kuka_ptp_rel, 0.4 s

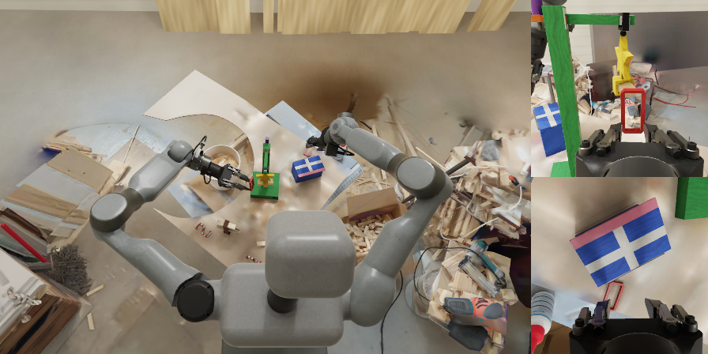R joints 62 60 -117 80 -8 32 -26, 653 -162 117, 36 21 -91, 9 96 26, 50. L joints 141 37 -91 -80 -76 -17 75, 438 100 187, -27 -90 -34, -96 29 0, 31. Camera -119 35 1295, 47 0 -88, 0 -100 -1

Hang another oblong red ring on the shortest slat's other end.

R: PTP_REL {A1 -12.97, A2 16.25, A3 -0.59, A4 -21.63, A5 18.11, A6 -9.31, A7 -19.81}
R: GRIP(50.4)
L: GRIP(0.0)
